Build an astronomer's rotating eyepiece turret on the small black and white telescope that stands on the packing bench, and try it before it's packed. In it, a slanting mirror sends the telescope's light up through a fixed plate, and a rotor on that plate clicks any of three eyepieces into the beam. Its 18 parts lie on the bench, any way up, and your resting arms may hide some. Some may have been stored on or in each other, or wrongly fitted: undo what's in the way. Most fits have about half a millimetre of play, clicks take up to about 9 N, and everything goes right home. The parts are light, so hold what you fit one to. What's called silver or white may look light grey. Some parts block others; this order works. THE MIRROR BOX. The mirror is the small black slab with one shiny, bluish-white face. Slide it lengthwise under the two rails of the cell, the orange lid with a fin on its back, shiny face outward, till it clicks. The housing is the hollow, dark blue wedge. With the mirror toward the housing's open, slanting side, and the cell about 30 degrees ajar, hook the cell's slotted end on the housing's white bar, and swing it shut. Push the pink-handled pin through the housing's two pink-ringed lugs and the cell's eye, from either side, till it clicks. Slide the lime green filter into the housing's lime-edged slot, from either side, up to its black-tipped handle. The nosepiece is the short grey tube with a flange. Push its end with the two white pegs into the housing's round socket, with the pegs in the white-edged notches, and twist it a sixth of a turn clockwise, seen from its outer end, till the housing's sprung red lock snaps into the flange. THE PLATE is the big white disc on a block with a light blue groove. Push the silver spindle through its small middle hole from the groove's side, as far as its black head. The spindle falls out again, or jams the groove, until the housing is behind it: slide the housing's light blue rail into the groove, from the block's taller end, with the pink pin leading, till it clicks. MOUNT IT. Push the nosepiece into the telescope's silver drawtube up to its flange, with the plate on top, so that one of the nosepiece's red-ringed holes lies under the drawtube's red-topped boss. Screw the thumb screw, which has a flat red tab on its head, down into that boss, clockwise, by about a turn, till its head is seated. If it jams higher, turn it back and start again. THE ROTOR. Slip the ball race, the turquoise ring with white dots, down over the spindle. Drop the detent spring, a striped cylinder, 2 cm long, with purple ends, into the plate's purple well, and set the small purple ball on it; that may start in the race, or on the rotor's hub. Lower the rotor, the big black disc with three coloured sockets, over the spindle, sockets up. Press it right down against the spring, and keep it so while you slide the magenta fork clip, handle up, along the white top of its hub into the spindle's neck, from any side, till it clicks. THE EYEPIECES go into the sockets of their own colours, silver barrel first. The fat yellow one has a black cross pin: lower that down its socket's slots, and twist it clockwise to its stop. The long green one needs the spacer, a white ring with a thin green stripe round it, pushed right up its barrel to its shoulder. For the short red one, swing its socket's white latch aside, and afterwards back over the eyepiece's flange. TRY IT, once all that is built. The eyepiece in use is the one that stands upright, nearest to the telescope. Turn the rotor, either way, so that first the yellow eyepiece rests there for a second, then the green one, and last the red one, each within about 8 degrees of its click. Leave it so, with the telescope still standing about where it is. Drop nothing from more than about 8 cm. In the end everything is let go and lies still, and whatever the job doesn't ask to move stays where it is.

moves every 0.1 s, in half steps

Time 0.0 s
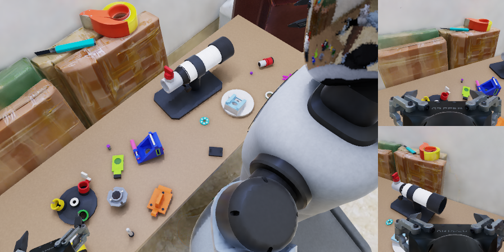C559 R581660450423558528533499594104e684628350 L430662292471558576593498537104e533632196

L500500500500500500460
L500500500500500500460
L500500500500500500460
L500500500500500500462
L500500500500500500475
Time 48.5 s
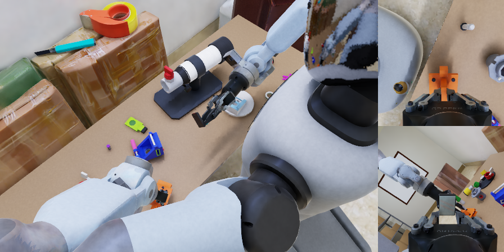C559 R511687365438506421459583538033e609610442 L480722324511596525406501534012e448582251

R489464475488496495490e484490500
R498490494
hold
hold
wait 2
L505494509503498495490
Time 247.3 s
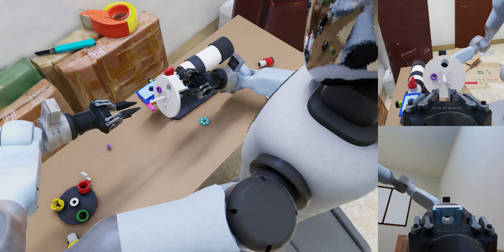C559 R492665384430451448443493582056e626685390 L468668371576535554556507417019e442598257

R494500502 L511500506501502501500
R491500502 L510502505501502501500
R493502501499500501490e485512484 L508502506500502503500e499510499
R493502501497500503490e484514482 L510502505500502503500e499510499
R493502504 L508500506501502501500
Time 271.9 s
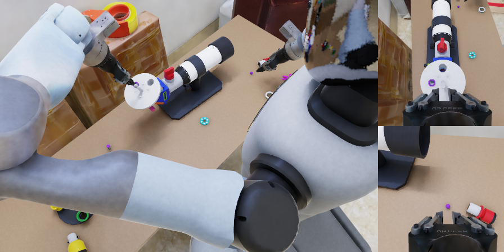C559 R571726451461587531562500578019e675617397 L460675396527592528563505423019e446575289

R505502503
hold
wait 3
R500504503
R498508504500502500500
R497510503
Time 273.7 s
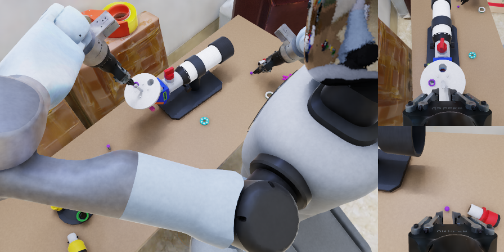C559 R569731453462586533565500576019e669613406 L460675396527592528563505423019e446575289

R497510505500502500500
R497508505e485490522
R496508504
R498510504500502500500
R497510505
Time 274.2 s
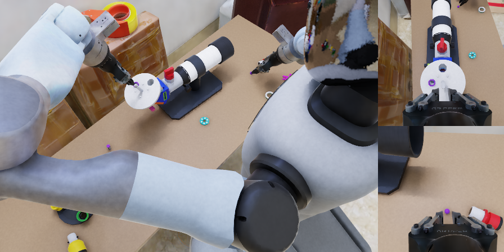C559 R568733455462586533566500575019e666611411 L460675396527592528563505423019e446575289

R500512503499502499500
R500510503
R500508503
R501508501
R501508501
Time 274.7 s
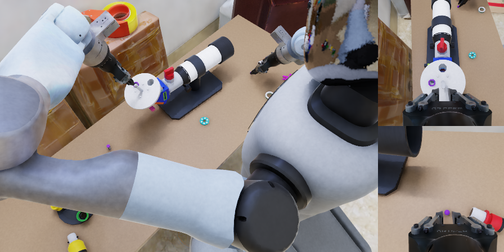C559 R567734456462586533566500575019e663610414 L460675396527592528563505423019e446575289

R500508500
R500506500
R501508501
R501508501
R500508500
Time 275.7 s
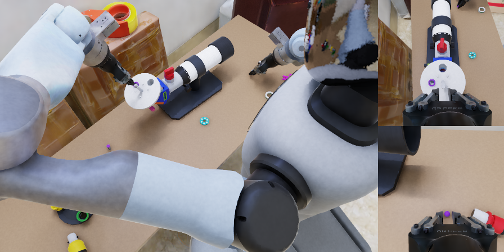C559 R566737457462586533566500575019e659609418 L460675396527592528563505423019e446575289

R501504499
hold
hold
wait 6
R501502499500502500481
R501502499500502500481
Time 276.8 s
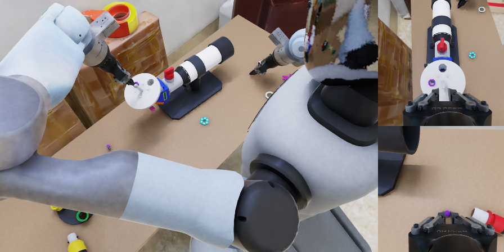C559 R566737456463587533567500574011e659609418 L460675396527592528563505423019e446575289

R499500499500500500489
R499500499500500500490
R499500499500500500490
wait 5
L500500500500500500530
L500500500500500500530
L500500500500500500522
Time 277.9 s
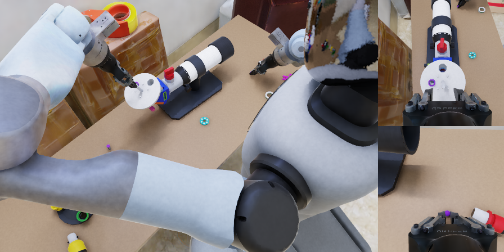C559 R566737456463586534567500574011e659609418 L460675396527592528563505423045e446574290

L500500500500500500506
hold
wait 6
L524482509500504500500e508484509
L581440525500510500500e530448527
L642402534499516501500e558410545
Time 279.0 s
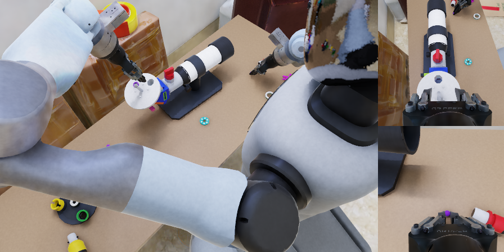C559 R566737456463586533567500574011e659609418 L471668399529592526561503421048e450569293

L672394522497520505500e581390549
L657416500494518508500e585398539
L603452489494512505500e564430521
L539482492498504504500e529470509
L503496497
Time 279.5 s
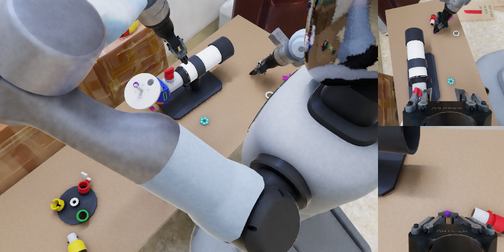C559 R566737456463586533567500574011e659609418 L498653400529594520552503415048e464551300

hold
hold
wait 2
L496520504e495510512
L498578513496498501500e485532540
L508654515490496504500e474566579
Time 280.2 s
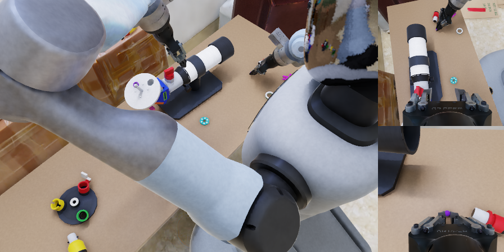C559 R566737456463586533567500574011e659609418 L497663402527594521554503416048e462556305

L525714507488498505500e470600604
L545740490488500505500e471624609
L567740470488502505500e480638604
L583714458491506502500e490638589
L583666455494506500500e499618565
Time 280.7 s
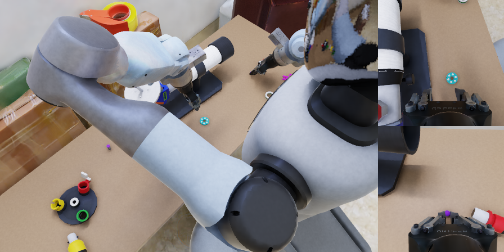C559 R566737456463586533567500574011e659609418 L509716400521597515554502416048e457583328

L560604465494504500500e503578540
L529544482e503534519
L509510498
hold
hold
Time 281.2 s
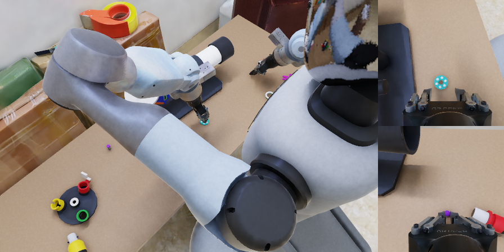C559 R566737456463586533567500574011e659609418 L514725396521597513553500415048e458592332

hold
L504510504
L507518507
L507520507
L505520506
L504518504501500499500
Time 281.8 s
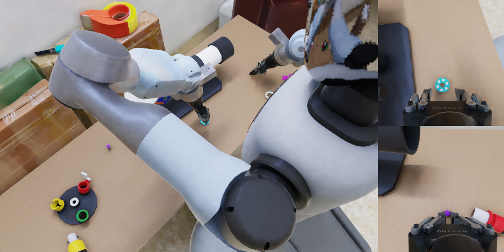C559 R566737456463586533567500574011e659609418 L516729398521597513552500415048e459595334

L505516503
L503514503
L504514504
L504512504
L503512503e496520498
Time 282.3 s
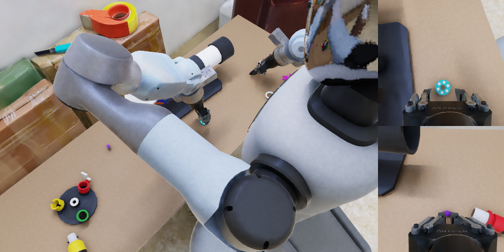C559 R566737456463586533567500574011e659609418 L516732399522597513552500415048e459597335

L503510503e495520497
L504508502
L503506503
L503508503
L504510502
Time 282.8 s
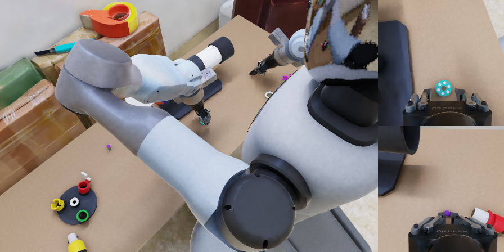C559 R566737456463586533567500574011e659609418 L517734399522597513553500415048e459600336

L504510502
L504510502
L504512502
L504512502
L503508500499498499460
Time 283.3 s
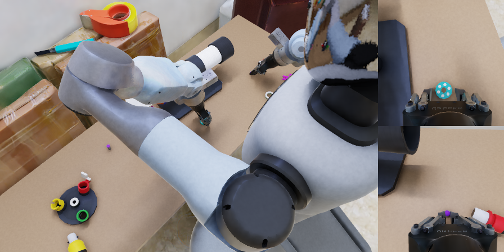C559 R566737456463586533567500574011e659609418 L518736399522597513553500415044e459602336

L500504500500498500460
L499502501500500500462
L500502500500500500467
L499502501500500500467
L500502500500500500467
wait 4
R500498500 L500490500
R500496500 L500478500
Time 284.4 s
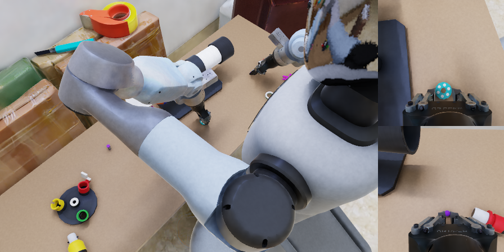C559 R566737456463587533567500574011e659609418 L518735399522597513553499415034e459602336

R500496500 L500468500
R500496503 L499476501
R500494506 L497478500
R500494506 L496472498502498496490
R497494505 L493466501502496496490
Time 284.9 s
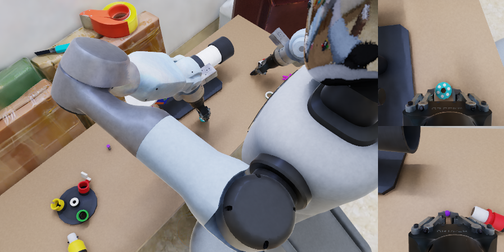C559 R567737456463587533567501574011e660609417 L517729399523596514554499416034e458598334

R497494503 L492466499502498496490
R498494504 L494466500502498496490
R500496503 L493468498
L494468500502498496490
L497476500
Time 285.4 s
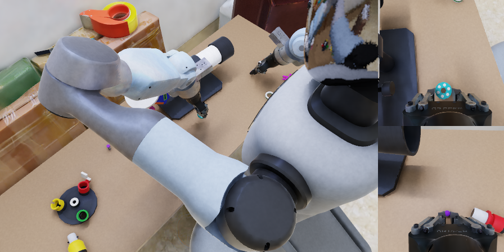C559 R566736456463587533567500574011e660609417 L515723399525596515555499417034e455593329

R500498500 L493476498502498496490
R500496500 L492474497500496494490
L486470499500494494490e495470483
L489468499500496494490e500468484
R500498500 L485470495502496496490
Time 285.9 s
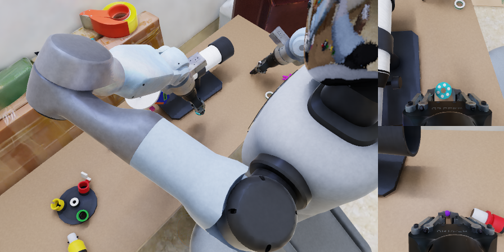C559 R566736456463587533567500574011e661610417 L512716398529594516558497418034e454588325

L485472495502494496490
R500496500 L486472496500496494490
L490474498
L489474502500496497490e502474487
L489472499500494497490e504470486
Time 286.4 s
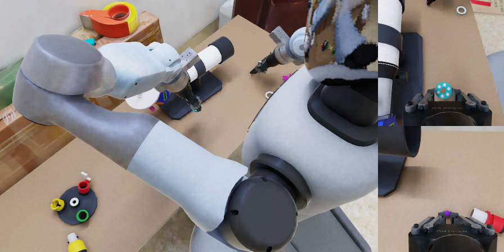C559 R566735456463587533567500574011e661610416 L509710397531593518561495421034e452584320

R500498500 L486470496
L486470496500496497490
R500496500 L487470498500494497490
L487470498500494497490
L490468498502496496490e505470485
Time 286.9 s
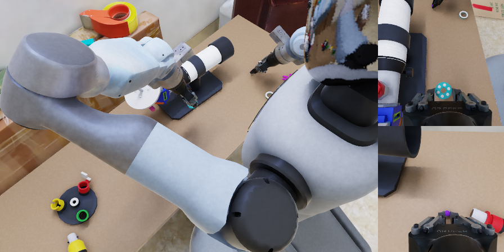C559 R566735456463587533567500574011e662610416 L506705397532593519564493423034e452580316

L492474499e509470489
R500498500 L486476496499496499490
L488474495497496497490
R500496500 L482472497500494497490
L482472500502494496490
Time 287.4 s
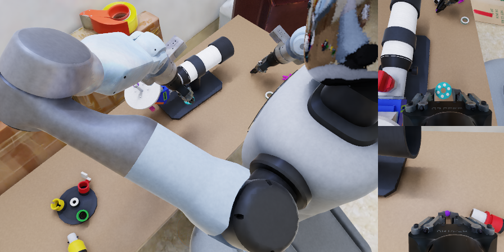C559 R566734456463587533567500574011e662610415 L504698396534592520566492425034e452575313

L485472498500494497490e508472485
R500498500 L485472498500494497490e512466487
L483472496500496497490
R500498500 L488478495
R500498500 L486476499500494497490
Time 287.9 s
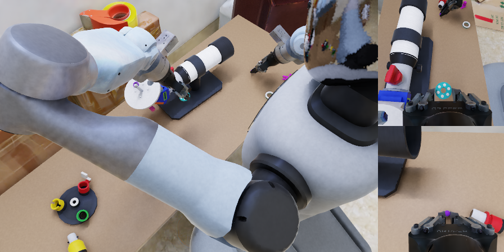C559 R566734456463587533567500574011e662610415 L500692395536591522569490429034e453569308

R500498500 L483474499500492497490
R500496500 L480474499502492496490e508474482
L482474497502494496490e511472485
L478476496501494499490
R500498500 L482474497500494497490
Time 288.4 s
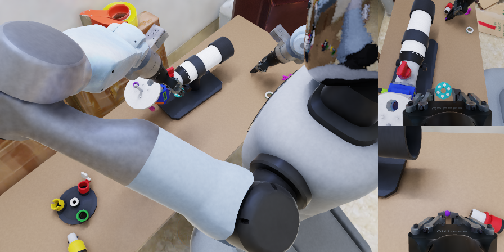C559 R566734456463587533567500574011e663610414 L495686395537590525573488433034e454565304

L482474497502494496490
R499498501 L483478499502494496490
R500498500 L480480499500494497490e508482488
L477480499501492499490e512478489
R500498500 L472480501501492499490
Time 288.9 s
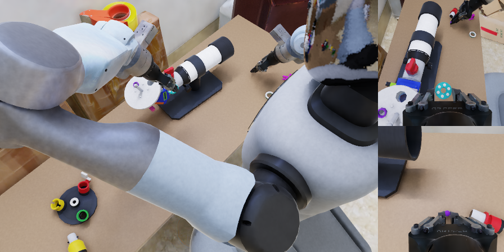C559 R566733456463587533567500574011e663610414 L491681395538588527577487437034e455562300

R500496500 L475482498503494497490
L473480500503492497490
L473480500503492497490
R500498500 L474478501502492496490
L479482500500494497490e508488491
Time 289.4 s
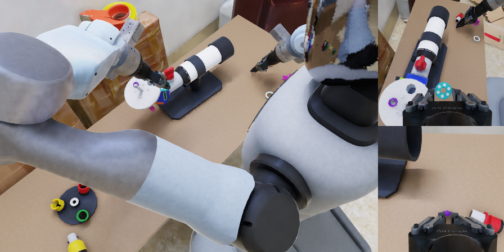C559 R566733456463587533567500574011e664611413 L485677394538587531580486441034e454562295

R500496500 L477484501501494499490e508486491
R500496500 L474486501501494499490
R499496501 L472484501503492497490
R500494500 L469484501503490497490
R500494500 L470484500503490497490
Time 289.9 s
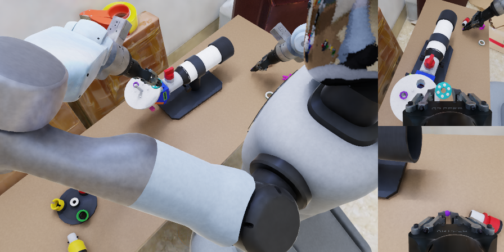C559 R566732456463587533567500574011e664611413 L478674394538586535583485447034e455560292

R500496500 L472484498503492497490
R500496500 L473482500503492497490
R500496500 L477486501503494497490e505492490
R499494499 L474488501503494497490e505492493
R499494499 L470492500501492499490
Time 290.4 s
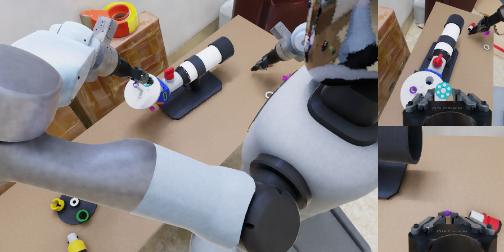C559 R566731456463587533567500574011e665611412 L472671394537584539586484452034e454560288

R500496500 L469492501503490497490
R499496501 L469492501503490497490
R500496500 L470492502503492497490
R500494500 L473492503503494497490
R500496500 L476494500503494497490
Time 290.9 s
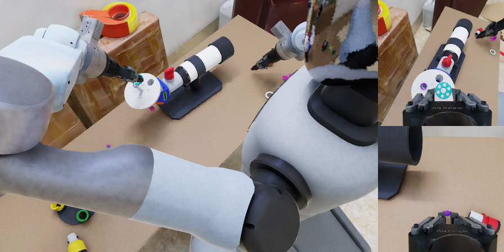C559 R566730456463587533567500574011e666612411 L465670395536583543589484457034e453561286

R497496500 L479496500501494499490
R499496499 L483496502501494499490
L489504502
R500496500 L494510502
L497514503501498499490
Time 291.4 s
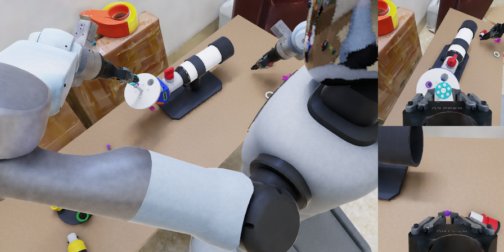C559 R566729456463587533567500574011e666612410 L462670395535582545590484460034e453562285

R500496500 L497512503
L499510501
L500510503501498499490
R500498500 L498508504
R500496500 L501508501
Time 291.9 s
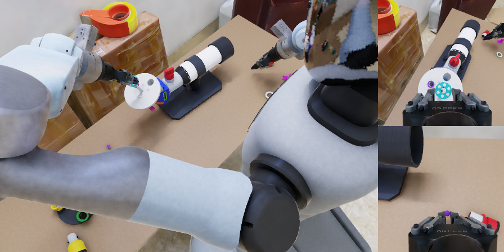C559 R566728456463587533567500574011e667612410 L462673396534582546591484461034e452563286

L500508503500498497490
L498508504
R500498500 L497508503
R500498500 L500508503
R500496500 L500508503500498500490
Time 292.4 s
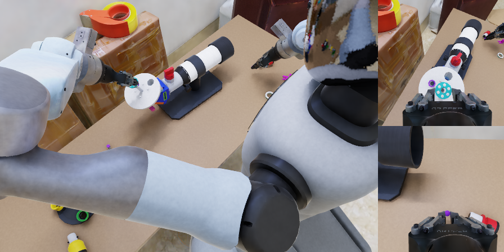C559 R566728456463587533567500574011e667612409 L461675396535581547591483462034e451565286

L500510503
L503508503
L504504502
hold
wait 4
L502500506504498499490
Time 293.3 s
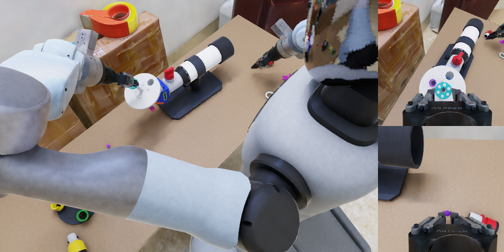C559 R566728456463587533567500574011e667612409 L461677397534581547591483463034e451565287

L504502507506498498490
L504504502
hold
hold
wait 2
L501502499499498501490
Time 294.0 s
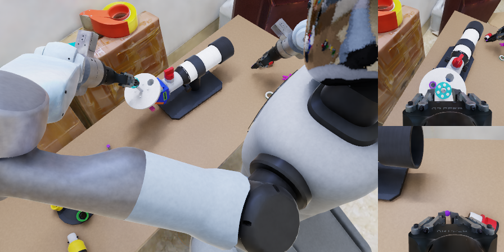C559 R566728456463587533567500574011e667612409 L461677398535580549591483463034e450566287

L500504497
L503504497
L500504500
L503504500
L503506500
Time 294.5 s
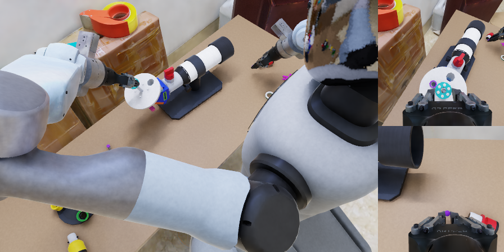C559 R566728456463587533567500574011e667612409 L461678398534581549592484464034e450566287

L504508502
L504508502
L504508502
L504510502
L505510503
